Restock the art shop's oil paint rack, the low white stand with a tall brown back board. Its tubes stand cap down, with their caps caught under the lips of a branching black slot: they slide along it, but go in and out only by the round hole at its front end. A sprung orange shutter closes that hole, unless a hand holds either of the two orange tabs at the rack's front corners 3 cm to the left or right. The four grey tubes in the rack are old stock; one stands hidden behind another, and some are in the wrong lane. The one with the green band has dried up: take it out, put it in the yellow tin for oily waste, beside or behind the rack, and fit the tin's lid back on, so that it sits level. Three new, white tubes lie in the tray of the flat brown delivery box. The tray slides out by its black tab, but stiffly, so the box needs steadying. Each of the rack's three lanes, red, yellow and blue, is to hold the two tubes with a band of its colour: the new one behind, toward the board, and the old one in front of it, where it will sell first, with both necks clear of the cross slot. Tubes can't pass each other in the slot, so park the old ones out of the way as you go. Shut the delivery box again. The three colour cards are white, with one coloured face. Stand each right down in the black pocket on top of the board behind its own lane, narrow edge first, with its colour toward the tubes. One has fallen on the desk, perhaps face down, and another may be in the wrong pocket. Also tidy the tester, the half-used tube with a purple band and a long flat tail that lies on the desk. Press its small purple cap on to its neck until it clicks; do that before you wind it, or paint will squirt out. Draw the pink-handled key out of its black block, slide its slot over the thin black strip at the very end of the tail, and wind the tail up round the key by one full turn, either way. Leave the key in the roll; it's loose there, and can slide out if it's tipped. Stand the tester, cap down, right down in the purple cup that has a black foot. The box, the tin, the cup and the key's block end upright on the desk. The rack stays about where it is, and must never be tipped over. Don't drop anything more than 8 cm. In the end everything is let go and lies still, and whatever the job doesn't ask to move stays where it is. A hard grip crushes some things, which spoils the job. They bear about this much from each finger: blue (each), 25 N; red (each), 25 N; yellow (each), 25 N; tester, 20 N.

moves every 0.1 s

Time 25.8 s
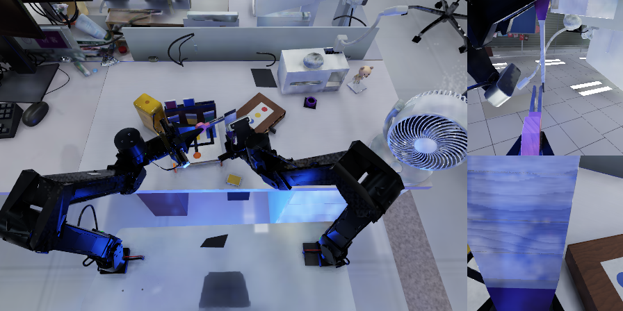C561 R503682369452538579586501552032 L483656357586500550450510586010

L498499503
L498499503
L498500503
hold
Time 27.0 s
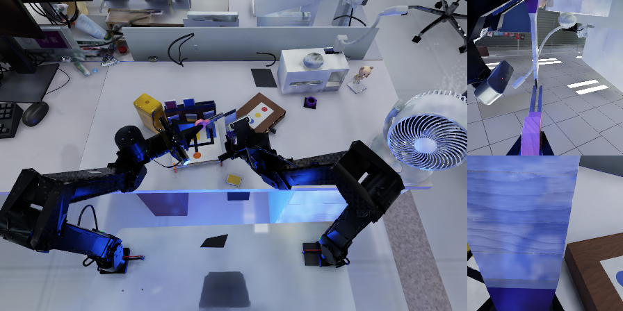C561 R503683369452539579586501551032 L483655359585500552448510585010

L506501502
L506501502
L505500502
L503500502
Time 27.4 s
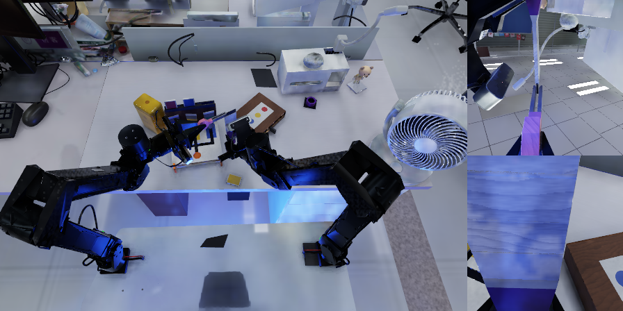C561 R503683369452539579586501551032 L485655360586500552448510585010

hold
hold
hold
hold
L504500503
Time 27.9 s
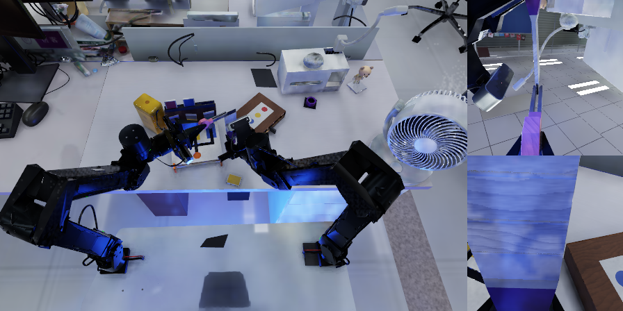C561 R503683369452539579586501551032 L485655360586500552448509585010

L508500505
L510500505
L510500505
L510501505
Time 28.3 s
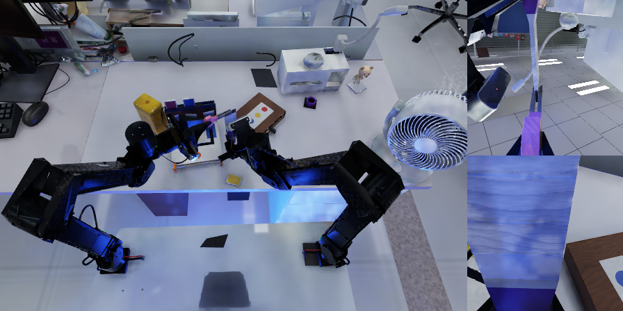C561 R503683369452539579586501551032 L489655363585500552448509585010

L508501504
L507501503
L507500503
L507500503
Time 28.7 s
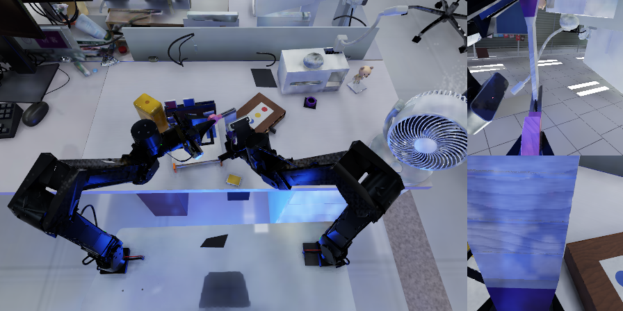C561 R503683369452539579586501551032 L492655364585500552448509585010

L507500503
L504501502
hold
hold
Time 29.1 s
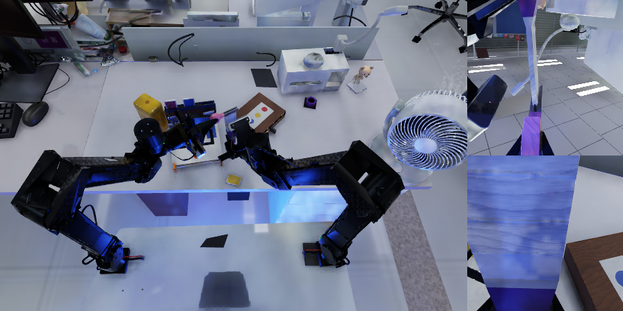C561 R503683369452539579586501551032 L493655365585500552448509585010

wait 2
R499499500 L501500499492500495492
R499498500501500500500 L501500499484500491492
R499498500502500501500 L500500499479500488492
L500500499478500488492
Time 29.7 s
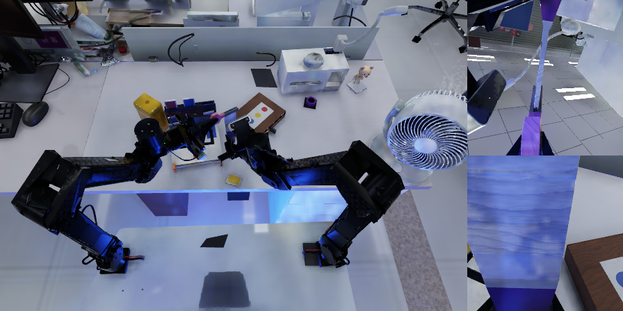C561 R503682369452538579586502551032 L493655365585500553450529581010

R499498501503500501500 L500500499472501484492
R499498501503501502500 L500501499465501481492
R500498501504501502500 L500501498462501479492
R500498500503501502500 L500501498461501478492
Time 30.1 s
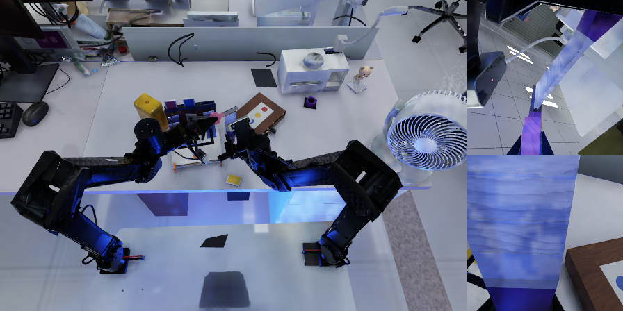C561 R503681369452534581586502551032 L493656366585500553461569562010

R500497500503501501500 L501501498460501478492
R500498500503501501500 L501501498460501478492
R500498501503501501500 L501501498460501478492
R500498501503500501500 L501502498460502478492
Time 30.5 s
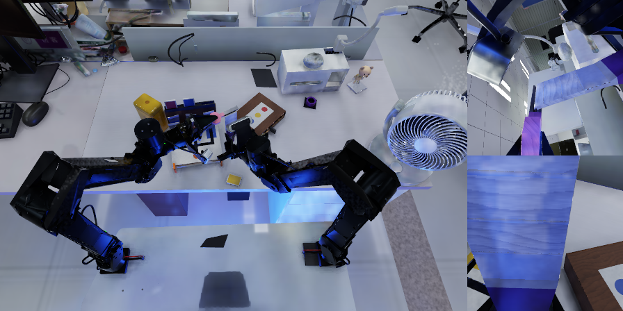C561 R503680369452531582586502550032 L493656365584500554486596522010

R500497501504500501500 L501501498460502477492
R500498501504500501500 L500501498460502477492
R500498501503500501500 L500500498460501478492
R500497500 L501500498461501478492
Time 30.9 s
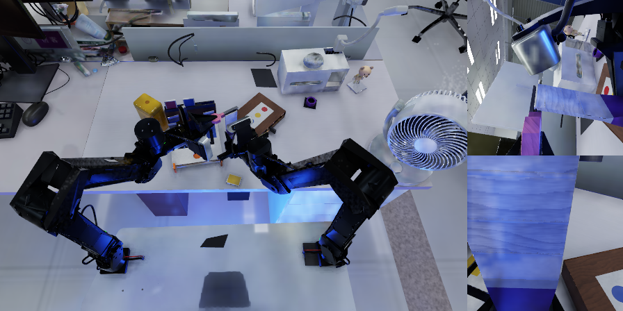C561 R503679370452527583587500550032 L493656365584501553515596476010

R500497500502500501500 L501500498460501478492
R501497500503500501500 L500499498461501477492
R500496501503500501500 L500499498461501477492
R499495501503500502500 L500499498461501477492
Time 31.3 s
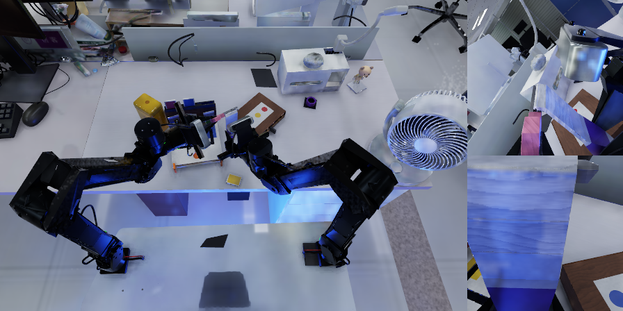C561 R503678370452524584587500550032 L493657365585501553539567437010

R499496502503499502500 L500499498461501477492
R499496502503499501500 L500498498461501477492
R498497503503499501500 L500498498461501477492
R498497503 L501498499461501477492
